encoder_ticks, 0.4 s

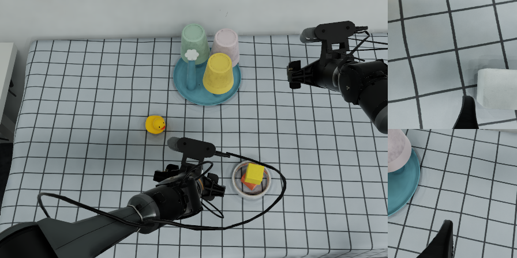R joints 7 97 -72 0 29 2, 457 -249 183, 64 6 -77, 9 -100 -1, 82. L joints -55 102 -57 33 31 -64, 268 14 61, 41 -13 -90, -30 -95 0, 58. Camera 34 29 845, 41 -3 -91, -7 -100 0
2129,3153,1234,2044,2373,2072,82,1418,3212,1395,2420,2402,1320,58

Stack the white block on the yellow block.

2129,3153,1234,2044,2373,2072,83,1432,3261,1391,2460,2359,1292,59
